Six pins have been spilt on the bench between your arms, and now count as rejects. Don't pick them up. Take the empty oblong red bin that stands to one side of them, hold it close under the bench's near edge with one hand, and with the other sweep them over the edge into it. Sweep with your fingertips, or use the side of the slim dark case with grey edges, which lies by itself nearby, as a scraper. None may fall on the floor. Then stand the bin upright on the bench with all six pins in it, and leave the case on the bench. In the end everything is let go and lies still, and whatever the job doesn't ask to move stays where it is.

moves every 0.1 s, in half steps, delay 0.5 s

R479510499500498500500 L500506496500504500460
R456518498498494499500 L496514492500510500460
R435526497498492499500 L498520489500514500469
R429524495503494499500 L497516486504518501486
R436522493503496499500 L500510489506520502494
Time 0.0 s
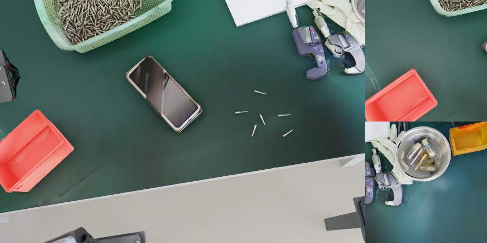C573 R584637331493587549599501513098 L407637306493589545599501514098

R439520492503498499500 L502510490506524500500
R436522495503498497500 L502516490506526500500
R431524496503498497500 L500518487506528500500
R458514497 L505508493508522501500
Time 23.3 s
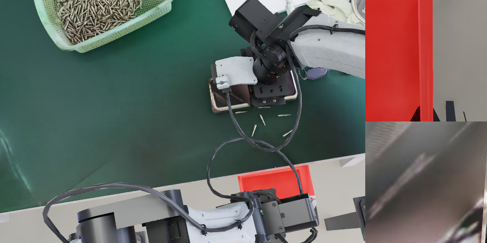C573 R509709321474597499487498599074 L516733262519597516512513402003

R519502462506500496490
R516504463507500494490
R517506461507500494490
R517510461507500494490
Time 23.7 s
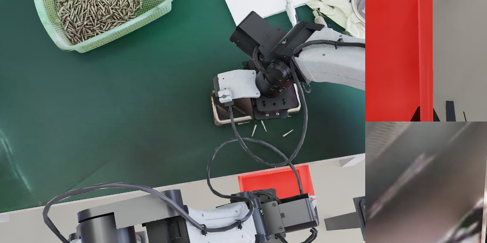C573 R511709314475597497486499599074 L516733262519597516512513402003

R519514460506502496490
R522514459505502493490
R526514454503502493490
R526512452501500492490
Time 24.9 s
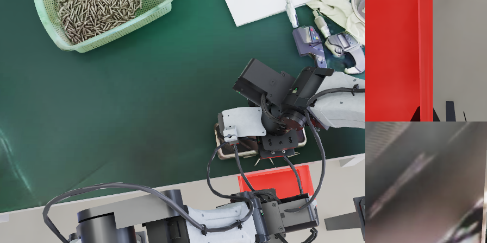C573 R512709296474597498486498599074 L516733262519597516512513402003

R520502480508500495490
R519502488508500496490
R519504490508500496490
R517508489508500496490
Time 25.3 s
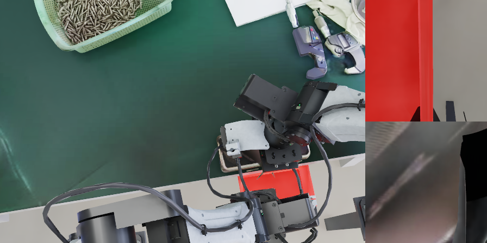C573 R513709290475597497486500599074 L516733262519597516512513402003

R518508485508500496490
R517510483508500496490
R518510485508500496490
R516514491506500496490
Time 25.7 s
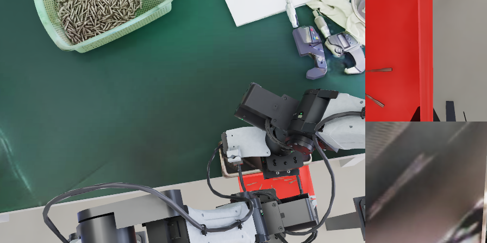C573 R514709287476597497487500599074 L516733262519597516512513402003

R517512496506500496490
R518512496504500495490
R500500500500500500490
hold
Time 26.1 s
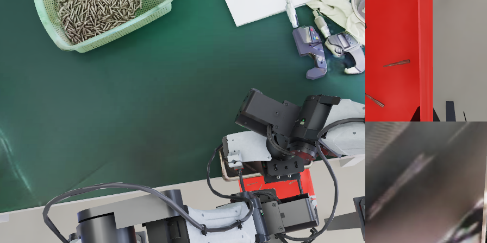C573 R514709286475597498486498599074 L516733262519597516512513402003

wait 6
R498494510
R498486523498502499490
R493476540 L502500477
R486466559498502499490 L502500456
R481462580 L498478442
R472462592505500508490 L498456431
R473466573507498509490 L499450451
R475472566505496508490 L509422476497496490498
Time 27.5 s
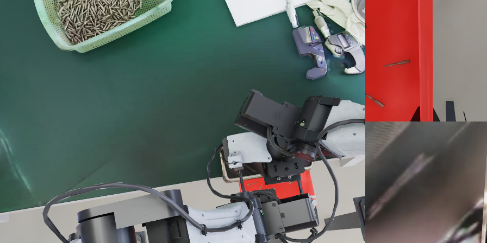C573 R514709285476597498487499599074 L516733262519597516512513402003

R479476562504496508490 L505406491497494490498
R479476573505498508490 L507394494495496490498
R480474576508498507490 L517386494495498485498
R478474575508498507490 L524382492494498483498
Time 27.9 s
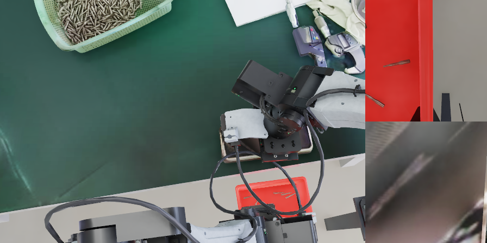C573 R514707295480598495492503600074 L514732253516598515510513401003

R478476575506498507490 L526380493494498483498
R482480570506498507490 L520378497492498482498
R482482564505496508490 L515380499491498484498
R485484558506496507490 L510382502491498484498
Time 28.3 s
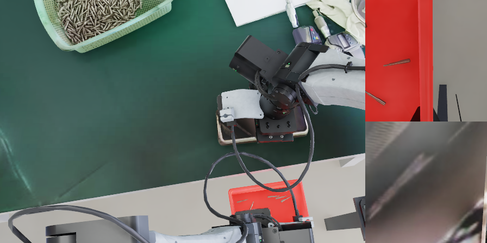C573 R513707304479598495493504600074 L510722251513598514511513401003

R485490546506496507490 L493398512494498483498
R486494537506496507490 L476414523496496483498
R488498532506498507490 L461428530496496488498
R486494531507498509490 L447452533497498490498
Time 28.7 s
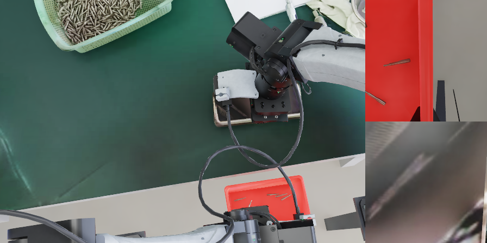C573 R511707312479598495494504600074 L509709251514598513511512401003

R488494527508498507490 L435474536496498494498
R491496524507498505490 L427486535497500497498
R494496521505498504490 L427488535497500497498
R495498519506498502490 L430488533497502497498
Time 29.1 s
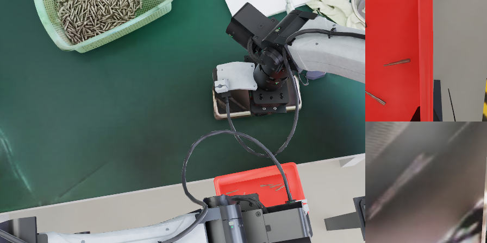C573 R511708316480598494494505600074 L506696254517598511516508402003

R497500520506498502490 L430488533497502497498
R497500520506500502490 L432490532497502497498
R497500518 L432490532497502497498
R497500518 L433492530498504495498
